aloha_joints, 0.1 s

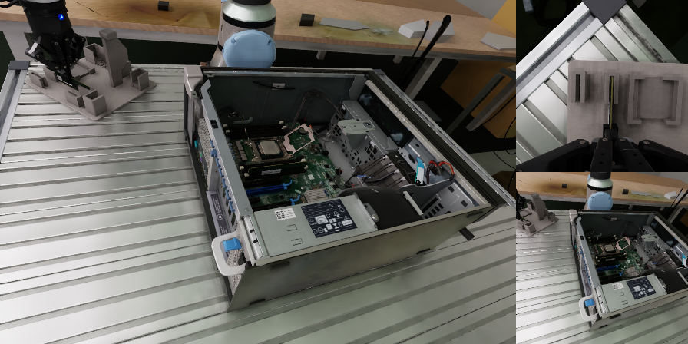R joints -12 -83 132 -139 -91 -147, 43 -428 36, 0 0 -100, -70 71 0, 2. Camera 747 -278 470, -58 36 -73, 32 93 20
[-0.206, -1.450, 2.303, -2.426, -1.593, -2.572, 0.02]

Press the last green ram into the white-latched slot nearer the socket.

[-0.209, -1.568, 2.235, -2.244, -1.590, -2.575, 0.00]
